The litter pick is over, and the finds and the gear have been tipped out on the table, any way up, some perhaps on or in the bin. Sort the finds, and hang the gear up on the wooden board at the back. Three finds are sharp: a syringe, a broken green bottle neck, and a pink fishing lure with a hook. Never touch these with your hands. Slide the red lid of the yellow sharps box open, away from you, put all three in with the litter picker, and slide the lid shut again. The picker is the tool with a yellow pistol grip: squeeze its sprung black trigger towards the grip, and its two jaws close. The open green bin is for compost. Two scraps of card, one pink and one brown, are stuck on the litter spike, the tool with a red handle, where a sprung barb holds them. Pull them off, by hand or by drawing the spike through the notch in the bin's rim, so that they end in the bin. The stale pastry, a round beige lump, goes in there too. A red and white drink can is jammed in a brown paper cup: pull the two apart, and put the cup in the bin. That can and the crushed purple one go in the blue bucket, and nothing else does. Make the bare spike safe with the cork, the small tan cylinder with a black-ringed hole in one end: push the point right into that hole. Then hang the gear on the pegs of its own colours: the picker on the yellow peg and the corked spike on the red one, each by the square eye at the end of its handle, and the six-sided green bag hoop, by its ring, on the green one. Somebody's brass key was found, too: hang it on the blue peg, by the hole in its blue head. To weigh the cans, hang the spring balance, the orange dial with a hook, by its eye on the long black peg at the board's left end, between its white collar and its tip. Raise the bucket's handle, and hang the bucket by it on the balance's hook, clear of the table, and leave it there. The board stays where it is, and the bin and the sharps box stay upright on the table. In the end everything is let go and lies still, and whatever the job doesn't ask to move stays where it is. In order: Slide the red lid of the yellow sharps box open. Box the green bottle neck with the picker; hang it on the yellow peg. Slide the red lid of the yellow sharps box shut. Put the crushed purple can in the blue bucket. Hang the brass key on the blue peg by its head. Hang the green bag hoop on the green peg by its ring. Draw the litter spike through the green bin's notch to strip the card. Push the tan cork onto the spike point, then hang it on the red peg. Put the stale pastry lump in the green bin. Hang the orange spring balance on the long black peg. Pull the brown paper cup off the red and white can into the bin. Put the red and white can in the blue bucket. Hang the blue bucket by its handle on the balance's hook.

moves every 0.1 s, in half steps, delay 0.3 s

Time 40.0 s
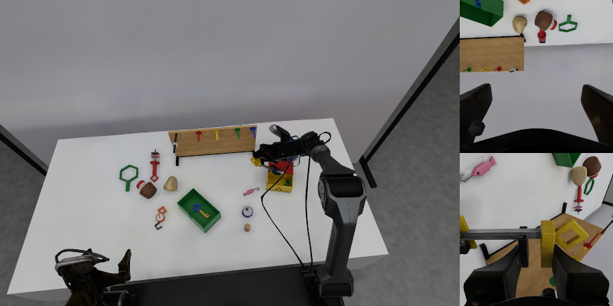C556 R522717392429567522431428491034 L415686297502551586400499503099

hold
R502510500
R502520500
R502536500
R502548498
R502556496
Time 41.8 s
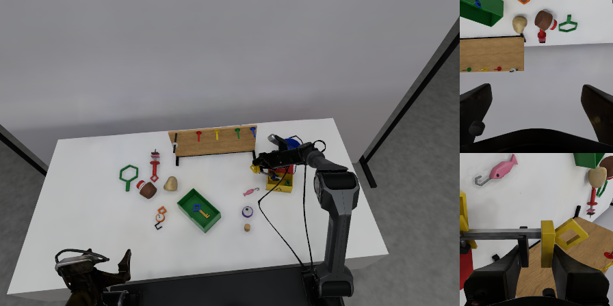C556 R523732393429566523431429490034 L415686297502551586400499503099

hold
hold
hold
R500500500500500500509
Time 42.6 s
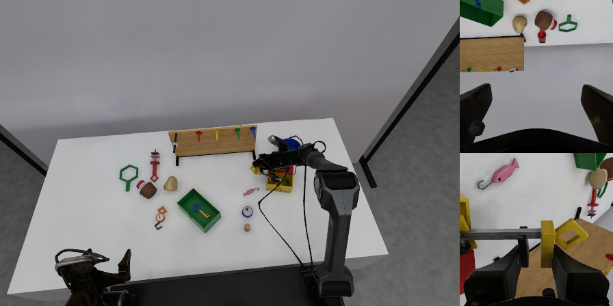C556 R523733392429567522431429491035 L415686297502551586400499503099

hold
R500486500
R500472500
R498448500
R498426498
R485416490504494498500
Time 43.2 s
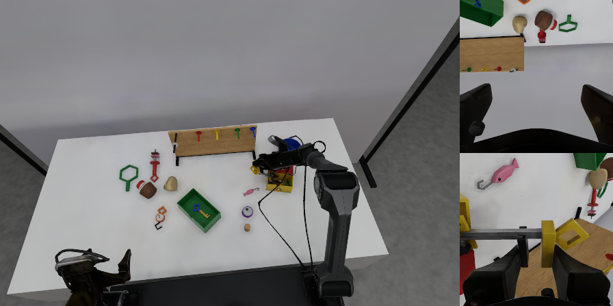C556 R523733392429567522431428492035 L415686297502551586400499503099

R473418483504492496500
R437446462507480491500
R405472441507470487500
R379510422508462485500
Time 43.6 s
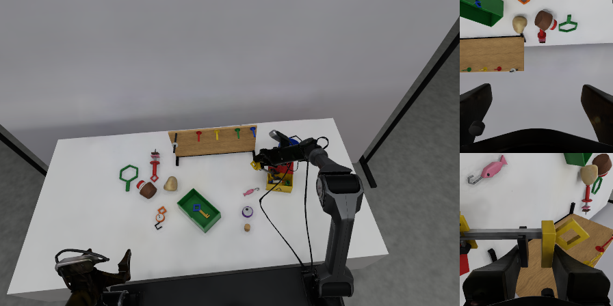C556 R523724392429567523430429492035 L415686297502551586400499503099

R372542415506460482500
R381568420506462480500
R391584427506462480500
R421580444504470484500
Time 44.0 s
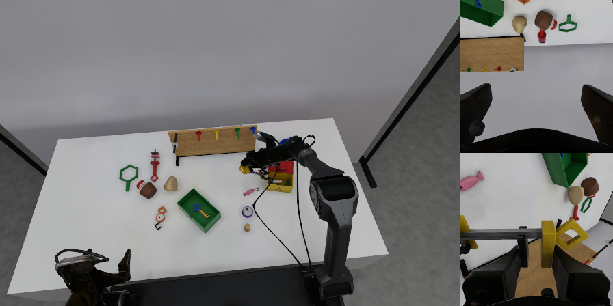C556 R506721381430571513429434477035 L415686297502551586400499503099

R446566461501478488500
R474536481503488492500
R490514497505494494500
R496502504504496496500
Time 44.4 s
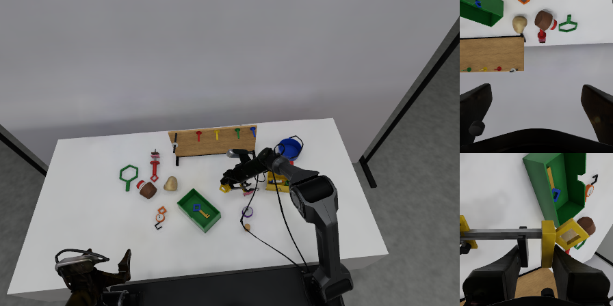C556 R490733370435576501429439464035 L415686297502551586400499503099

R496498504
R496498504
R496500502
hold
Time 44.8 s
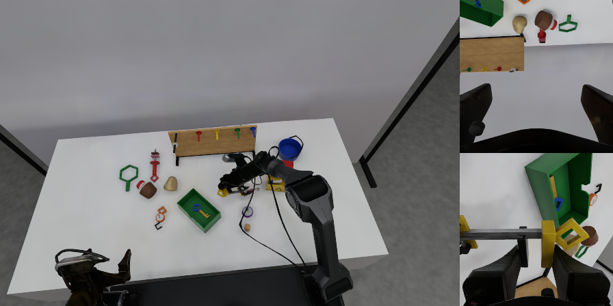C556 R489735370436577500429441463035 L415686297502551586400499503099

hold
hold
hold
R502506502
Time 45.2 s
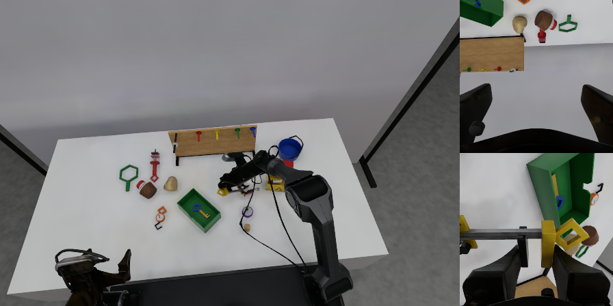C556 R489735371437577500428442462035 L415686297502551586400499503099

R506512505
R510522505502502500500
R511530507
R513530507
R516530506502504502500
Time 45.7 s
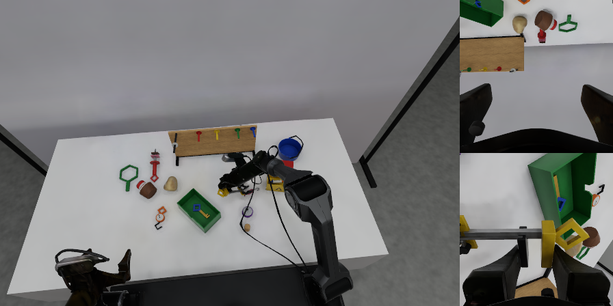C556 R489737370437578500428442461035 L415686297502551586400499503099

R514524503
R512516503
R508510503
R508504503
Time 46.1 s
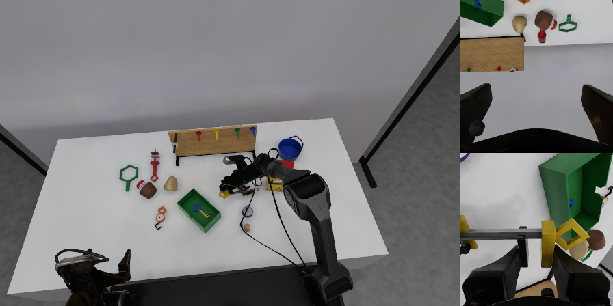C556 R491741371437578502428443460035 L415686297502551586400499503099

R508504501
R508502501
R508502501
R506502501
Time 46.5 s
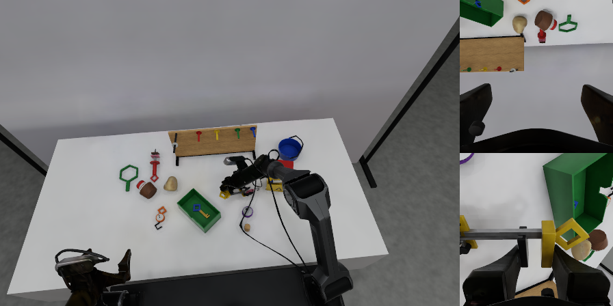C556 R491742371437578502428443460035 L415686297502551586400499503099

hold
hold
hold
hold
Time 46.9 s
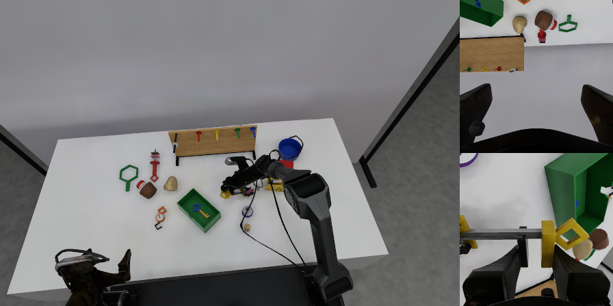C556 R492742371437577502428442461035 L415686297502551586400499503099

R500500500500500500490
hold
R500490502500500500486
R500480502500500500486
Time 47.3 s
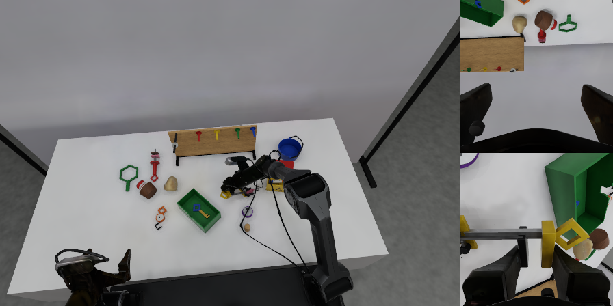C556 R492743371437577502428442461034 L415686297502551586400499503099

R500462500500500500486
R498446500
R498436500
R496434500
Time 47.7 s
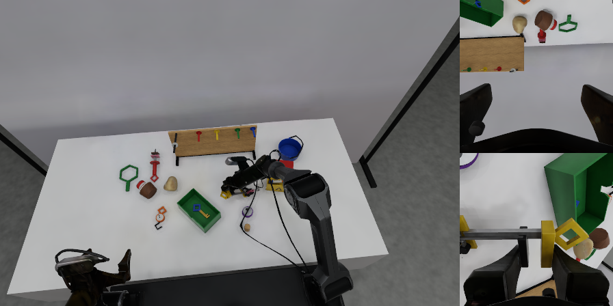C556 R492742371437577502428442462034 L415686297502551586400499503099

R498446500
R498458500
R498472500
R498480500
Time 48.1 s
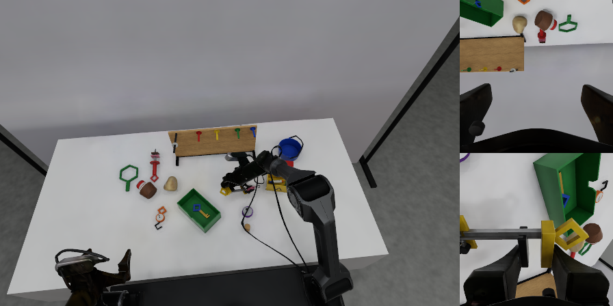C556 R492734372437577503428442462034 L415686297502551586400499503099

R498484500
R498484500
R498486500
R498492500
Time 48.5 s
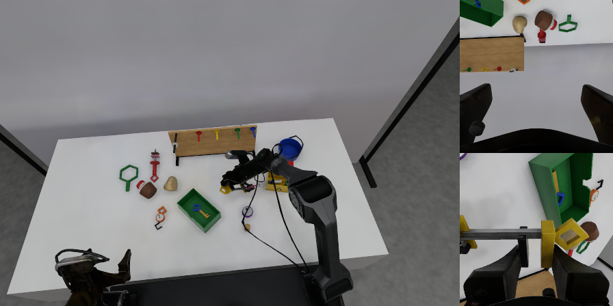C556 R492732371437577502428442463034 L415686297502551586400499503099

hold
hold
hold
R513486507500504502490
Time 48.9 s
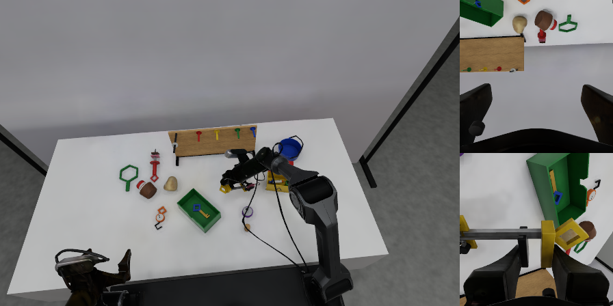C556 R492730372437577502428442461034 L415686297502551586400499503099

R527472517502506504490
R553456529501512506490
R575448539501516506490
R592454547499518506490
R600464550497520508490
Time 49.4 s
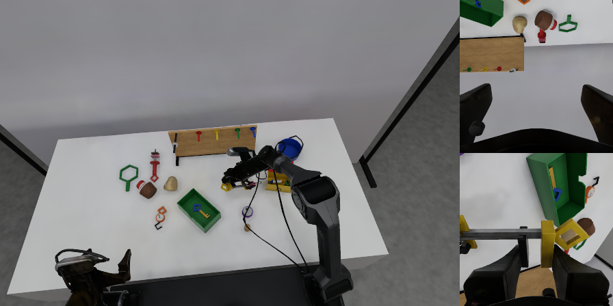C556 R495726374435576505428441463034 L415686297502551586400499503099

R598484550495520508490
R592498547491518507490
R567508535491512505490
R546518523492508503490
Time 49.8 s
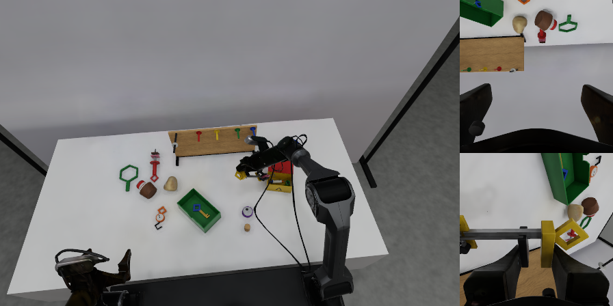C556 R511719383433573512427438472034 L415686297502551586400499503099

R523520508492504501490
R508518501
R502514498
R500514498
